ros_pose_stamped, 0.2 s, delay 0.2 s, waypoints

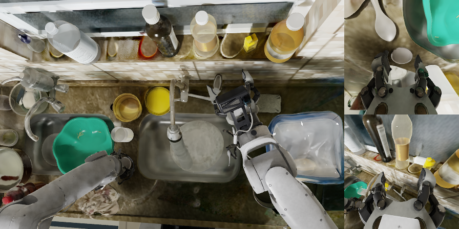R 613 -191 481, 89 41 -19, 42 -91 0, 89. L 361 211 11, 0 0 -100, 86 50 0, 64. Camera 450 -194 1290, 9 16 -98, 3 -99 -16
right_pose: {position: {x: 0.6126, y: -0.1914, z: 0.4805}, orientation: {x: -0.754, y: -0.167, z: -0.621, w: 0.137}}
right_gripper: {position: 0.0885}
left_pose: {position: {x: 0.3614, y: 0.2109, z: 0.0109}, orientation: {x: -0.499, y: -0.867, z: 0.001, w: 0.001}}
left_gripper: {position: 0.0641}

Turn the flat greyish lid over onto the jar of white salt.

right_pose: {position: {x: 0.6134, y: -0.1911, z: 0.4802}, orientation: {x: -0.754, y: -0.167, z: -0.620, w: 0.137}}
right_gripper: {position: 0.0892}
left_pose: {position: {x: 0.3595, y: 0.2089, z: 0.0109}, orientation: {x: -0.504, y: -0.864, z: 0.004, w: -0.002}}
left_gripper: {position: 0.0565}
